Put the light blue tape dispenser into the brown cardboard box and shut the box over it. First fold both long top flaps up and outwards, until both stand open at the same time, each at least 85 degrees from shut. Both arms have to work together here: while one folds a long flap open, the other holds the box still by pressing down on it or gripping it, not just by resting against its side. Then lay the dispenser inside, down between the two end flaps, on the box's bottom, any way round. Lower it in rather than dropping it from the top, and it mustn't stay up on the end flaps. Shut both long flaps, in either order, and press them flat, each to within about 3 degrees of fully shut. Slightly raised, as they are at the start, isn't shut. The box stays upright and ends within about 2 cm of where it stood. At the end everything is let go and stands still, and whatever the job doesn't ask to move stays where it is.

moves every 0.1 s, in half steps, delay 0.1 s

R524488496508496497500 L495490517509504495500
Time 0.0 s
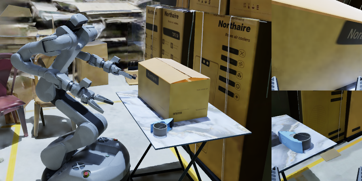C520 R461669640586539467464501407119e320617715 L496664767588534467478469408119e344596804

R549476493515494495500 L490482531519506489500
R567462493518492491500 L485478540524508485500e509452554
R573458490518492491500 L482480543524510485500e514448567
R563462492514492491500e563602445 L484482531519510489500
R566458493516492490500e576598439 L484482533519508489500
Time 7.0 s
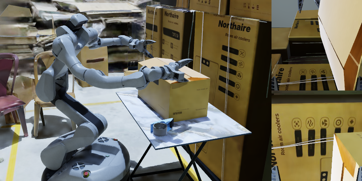C520 R582621676576512564487599496119e447625647 L537621811567509427494600507119e408603858

R499514503
R498514501
R498514501
R497518499
R497518499
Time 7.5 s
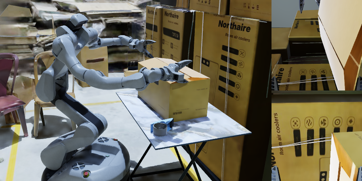C520 R582623677576512564488599496119e446626647 L537621811567509427494600507119e408603858

R497518499
R497518499
R497518499
R499518498
R499518498
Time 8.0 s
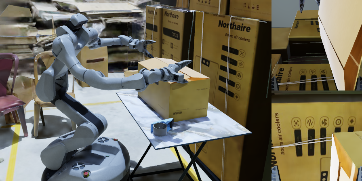C520 R582623676576511564489599497119e446626647 L537621811567509427494600507119e408603858

R497518499
R498518501
R498516501
R499516498
R499518498
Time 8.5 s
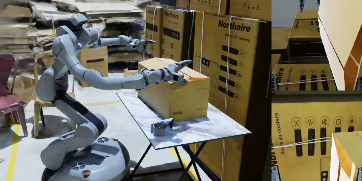C520 R582623676576511564489599497119e446626647 L537621811567509427494600507119e408603858

R497518499 L514506486
R497518499 L528510473500504500500
R499516498 L537506461
R499516498 L538498458
R499516498 L540488458497500499500
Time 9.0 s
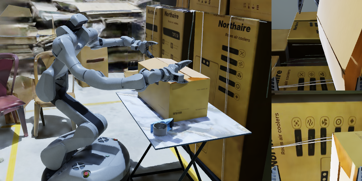C520 R582623676576511564489599497119e446626647 L542623806566510425494600508119e412604858

R499518498 L541478462497498497500
R497518499 L547442483494494494500
R497516499 L551414501493492492500e517472507
R499516498 L560410512496490495500e524460506
R499516498 L563420515497490499500
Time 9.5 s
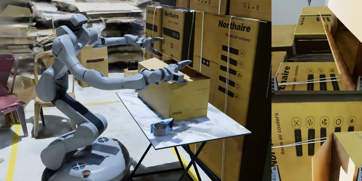C520 R582623676576511564489599497118e446626647 L553611802569505428497600504119e417601858

R499516498 L575434524498488501500
R499516498 L583444529498488501500
R499516498 L580460528500490500500
R499516498 L575468526500492500500
R499516498 L566476523498492501500
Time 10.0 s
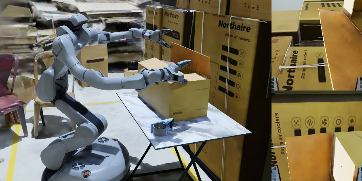C520 R582623676576511564489599497118e446626647 L571598808575505434497600504119e427593858

R499516498 L534492517
R499516498 L505510513
R499516498 L470528506500504500500
R499516498 L448538502501506502500
R499516498 L436542500501508502500
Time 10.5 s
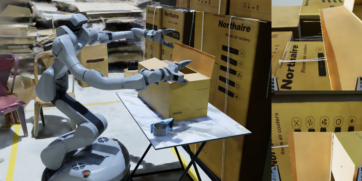C520 R582623676576511564489599497118e446626647 L574599811576504435497600503119e431592858

R499516498 L434542499503508501500
R499516498 L440536498501508502500
R499516498 L439536497501508502500
R499516498 L437540497501508502500
R499516498 L439536497501508502500
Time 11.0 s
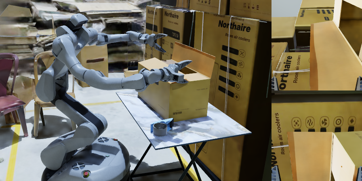C520 R582623676576511564489599497118e446626647 L558609810571507430496600505119e422597859

R499516498 L439536497501508502500
R499516498 L437536495501508502500
R499516498 L439534497501506502500
R499516498 L438532488501506502500
R499516498 L437530478501508502500
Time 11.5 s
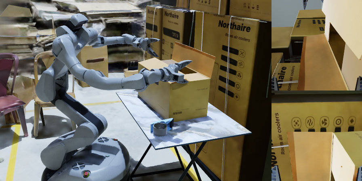C520 R582623676576511564489599497118e446626647 L543618809567509426495600507119e414601858

R499516498 L455520482500506500500
R499516498 L472514476
R499516498 L479512465500504500500e480500499
R499516498 L498508458e492492501
R499516498 L515508458
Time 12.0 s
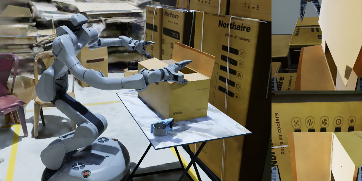C520 R582623676576511564489599497118e446626647 L535622803563509423495600507119e407603858

R499516498 L508480457497500497500
R499516498 L494456460494502494500
R499516498 L471430468492502495500
R499516498 L454416474492502495500
R499516498 L437424474493504498500
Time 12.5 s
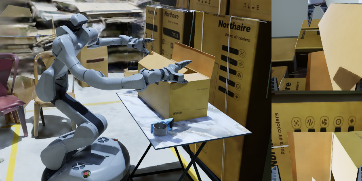C520 R582623676576511564489599497118e446626647 L532612794562504422499600504119e403601857

R499516498 L431432474
R499516498 L433454473499502503500
R499516498 L434472475
R499516498 L441480479501502502500
R499516498 L439488479e446480481
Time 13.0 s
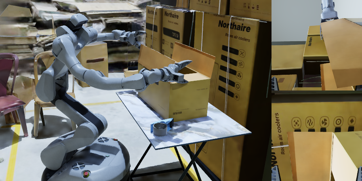C520 R582623676576511564489599497118e446626647 L516598787560502420500600502119e389594855

R499516498 L432496476499504503500
R499516498 L434500475
R499516498 L436510476
R499516498 L434518475497502499500
R499516498 L439524478
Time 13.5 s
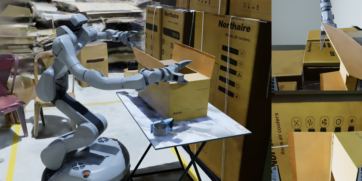C520 R582623676576511564489599497118e446626647 L501599782558503419499600502119e376593849

R499516498 L446532479499502498500
R499516498 L448544480
R499516498 L455542482498502501500
R499516498 L460546485
R499516498 L462554484499504498500
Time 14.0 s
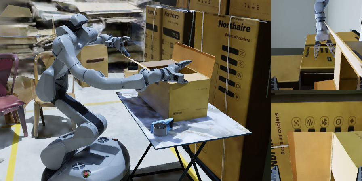C520 R582623676576511564489599497118e446626647 L488609777557503418499600502119e367600840

R499516498 L467550486
R499516498 L483528493e490518484
R499516498 L492508503e495492498
R499516498 L496496506
R499516498 L497460516
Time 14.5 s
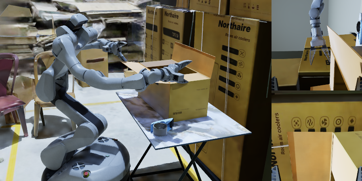C520 R582623676576511564489599497118e446626647 L483617775556502417500600502119e364605836

R499516498 L500424523
R499516498 L501446515
R499516498 L501486502
R499516498 L502496499
R499516498 L502494499
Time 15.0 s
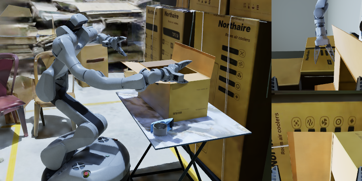C520 R582623676576511564489599497118e446626647 L482608778555503417500600503119e364596839

R499516498 L502494499
R499516498 L502496499
R499516498
R499516498
R499516498
R499516498
R496504489 L511496519498498501500
R492492479495502504500 L521492539498494501500
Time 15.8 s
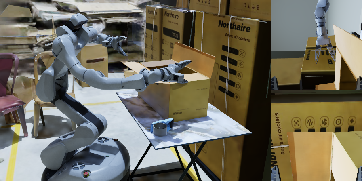C520 R582623676576511564489599497118e446626647 L483607779556502417500600502119e364595839

R480492456489500504500 L529492551500492500500
R471490438486500503500 L530492549500494500500
R468490431485500501500 L531492544500494500500
R468500431477500502500 L540490547497494499500
R467510431469500503500 L553490551497492499500
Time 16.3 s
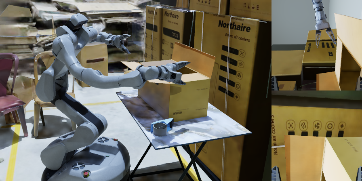C520 R576623665575521563485598485118e444623641 L490605790560501420499600501119e368593843

R477506453477500502500 L538492535e525482523
R481514464475498501500 L543492529500496500500e528478524
R481528464467498503500 L555502535503494501500
R485516471475498503500 L546500526
R485516471475498503500e483488470 L546496522500496500500
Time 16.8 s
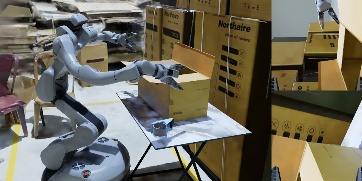C520 R571628655574537557483591462118e442619634 L501603798564500423500600501119e376591849

R481526464469498503500e477488466 L560496525500494500500
R488506462477502500500 L548498521
R488512466475502501500 L549498518500496500500e537486519
R483528464469500503500 L560498525e546484522
R485522471478500504500 L547506519501496502500
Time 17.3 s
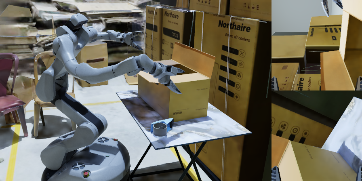C520 R567633648572551547482580442118e439617629 L514601804567500426501600500119e384589853

R483522472476498504500e482486475 L549504518501496502500
R480526467467496503500e480482469 L559500523500494500500
R488506466477498500500 L547498519
R487512471477496502500 L549496518500496500500
R478528470470494505500 L562496524500496500500
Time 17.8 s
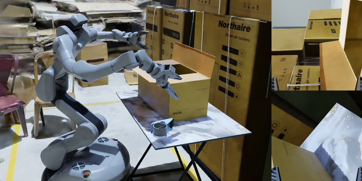C520 R563640641569563536481564426118e436614624 L526601808569500428500600500119e393588857

R484518478476494504500e485482478 L547498519
R482522479478492504500e487476477 L549496518500496500500
R480514469474490503500 L559496523500494500500
R484514478478490504500 L547498519
R481518488481486505500 L549496518500496500500
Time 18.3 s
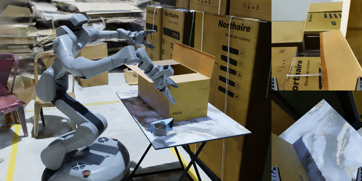C520 R558648635563573526484545412118e434610621 L539600814572501431500600501119e404587859

R476530485476482509500e500470487 L562496524500494500500
R481522490481488507500e494468483 L549496518
R485506482482488504500 L549494518500496500500
R480518486481480507500 L559494523498496501500
R481520494486484507500 L547496517
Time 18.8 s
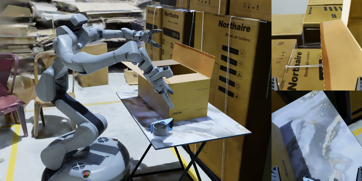C520 R552656632555581520494527404118e435604619 L552600819575501434499600501119e414585860

R481518501488482509500e507466495 L548496515499496498500
R474532499483476512500e509456497 L559496521
R489504493488484507500 L547496519502496499500e547486494
R491502499490482508500 L548496515502496499500e548484491
R478526499488476513500 L559502521
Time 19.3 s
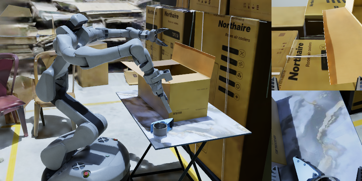C520 R546663631544588518509515402118e438598619 L565598823577500436500600500119e427583859

R485512505490482508500e506462498 L547504517503496501500
R488510507490482508500e506460498 L547496506503498501500
R488512502486476509500 L562498512500496500500
R495504504491482505500 L549496506
R495506508491482505500 L540492481500498500500
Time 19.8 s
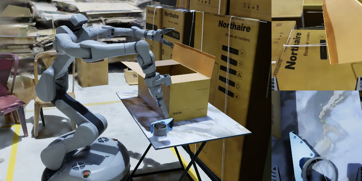C520 R540671631530594515525507403118e440591621 L578598828580501439500600500119e440580855

R485520501489480510500 L540494470e514504493
R488518507491480510500e515470512 L540502469502498499500
R500502506496488501500e506472504 L524482483
R507494508497490499500 L515494484
R498504507495490504500 L515504482
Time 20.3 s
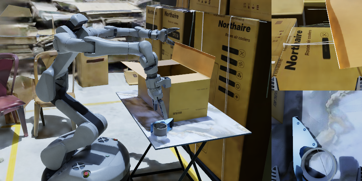C520 R536675630522597511538503407118e443586623 L586597823580500441500600500119e445580852

R496510506495490504500 L516504479
R499506504497492503500 L513502483
R497506503497492503500 L512502487
R499504504496494501500e503482503 L509502488e497508503
R501504502498494501500e501482502 L507502491500498500500e493510505
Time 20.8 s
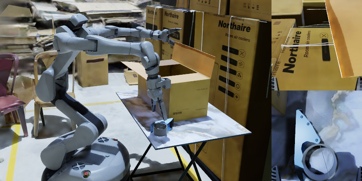C520 R534678631517598509544501410118e444585624 L589598819580501440500600501119e447580851

R506496504 L508484493
R502498506498496501500 L507500495
R499504503496496501500 L505504496
R499502504 L503504497
hold
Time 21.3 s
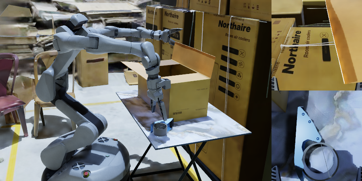C520 R534679631516598508547500412118e445583625 L591597817581500441500600501119e447581852

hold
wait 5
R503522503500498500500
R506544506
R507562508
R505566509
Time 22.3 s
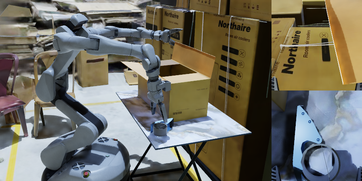C520 R535683631516599507548499412118e446585626 L591597817581500441500600501119e447581852

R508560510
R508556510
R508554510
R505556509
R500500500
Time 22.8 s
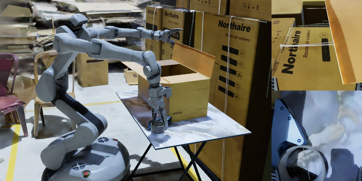C520 R537692632516598507547499412120e447590628 L591597817581500441500600501119e447581852

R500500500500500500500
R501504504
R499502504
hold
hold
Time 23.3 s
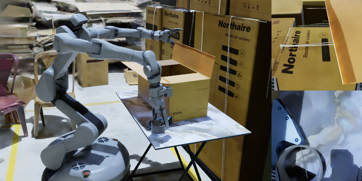C520 R537691631517598507547498412120e447590628 L591597817581500441500600501119e447581852

R490490521
R480480539503500501500
R477486549
R480498545501502504500
R490524531
R498548518
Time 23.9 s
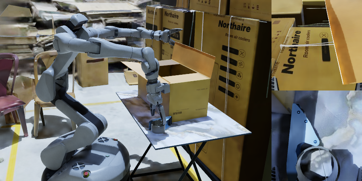C520 R534688639516598507546499411120e446589627 L591597817581500441500600501119e447581852

R504560511
R506560511
R504542505e503514508
R501522504e500500500
R506500506501500497482
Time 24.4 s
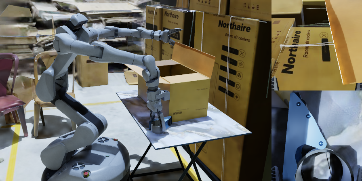C520 R534700641514599507546500411120e448594629 L591597817581500441500600501119e447581852

R506494504501500497482
R501494504502500499488
R502490506502500499488
R503470503502500499460
R503454501502500499460
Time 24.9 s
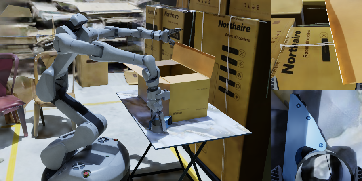C520 R534698641515599508546500411111e448592629 L591597817581500441500600501119e447581852

R504430494500500500460
R503414486
R510404479499498498490
R513402478499496496490
R516402479498492494490
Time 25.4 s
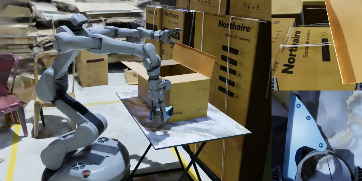C520 R535680639515599509547501412111e448583628 L591597817581500441500600501119e447581852

R517402483498490494490
R521400486497486492490
R523398487497484491490
R524398489496482489490
R523400492497482491490
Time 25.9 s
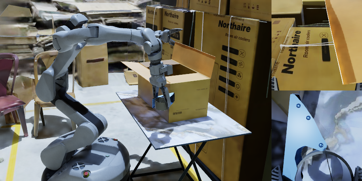C520 R538657635519598508556496417111e446570627 L591597817581500441500600501119e447581852

R515438495498490494490
R510474498
R502496499
hold
hold
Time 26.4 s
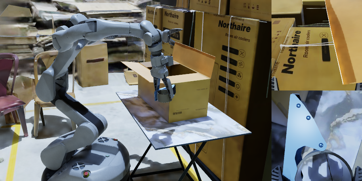C520 R541647634521597508561494421111e444564627 L591597817581500441500600501119e447581852

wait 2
R505470502499490496490
R508440505497482491490
R515410512495474487490
R514396516495468485490
R518396532494464483490
R518406544494464483490
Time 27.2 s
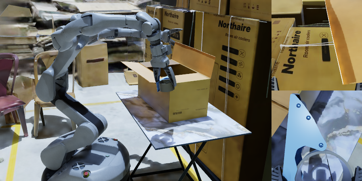C520 R543630637528596510574485435111e440557626 L591597817581500441500600501119e447581852

R517430558495468485490
R515448565497470486490
R513464559496476489490
R512476562496478489490
R511486571496478489490
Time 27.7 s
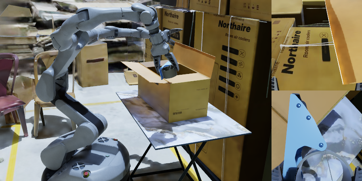C520 R547616650536592514586474456111e437551626 L591597817581500441500600501119e447581852

R511490571497478491490
R510496573497480491490
R511500577497480491490
R508504576497482492490
R509506578497482492490
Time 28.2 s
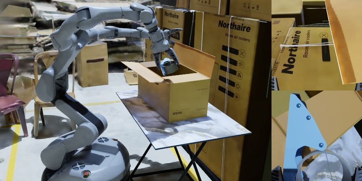C520 R550614667541590517589465472111e437549627 L591597817581500441500600501119e447581852

R506508581497480492490
R505508579498480494490
R507508578498480494490
R509510578497480492490e522516513
R508510576497482492490e522518513
